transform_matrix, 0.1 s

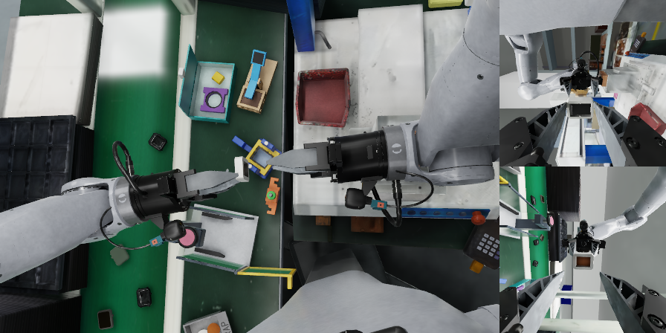R 239 9 259, 26 96 0, -1 1 100, 54. L 248 75 260, -11 -99 1, 0 -1 -100, 41. Camera 136 -40 829, 20 15 -97, -31 -93 -21
right matrix: -0.965 -0.006 0.263 0.239 0.263 0.006 0.965 0.009 -0.007 1.000 -0.005 0.259; gripper: 0.054
left matrix: -0.994 -0.005 -0.109 0.248 0.109 -0.006 -0.994 0.075 0.004 -1.000 0.006 0.260; gripper: 0.041

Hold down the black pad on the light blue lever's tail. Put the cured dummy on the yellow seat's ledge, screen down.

right matrix: -0.964 -0.006 0.265 0.243 0.265 0.007 0.964 0.018 -0.008 1.000 -0.005 0.260; gripper: 0.056
left matrix: -0.994 -0.005 -0.109 0.248 0.109 -0.006 -0.994 0.075 0.004 -1.000 0.006 0.261; gripper: 0.000
